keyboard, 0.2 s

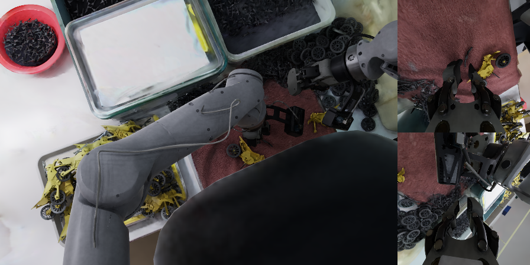R 220 783 229, -62 78 -8, -78 -63 1, 17. L 157 919 128, 28 94 -20, -16 -15 -97, 13. Camera 944, 0 99 15, 100 0 0

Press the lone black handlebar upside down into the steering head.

L> d1 f3 s1 x1
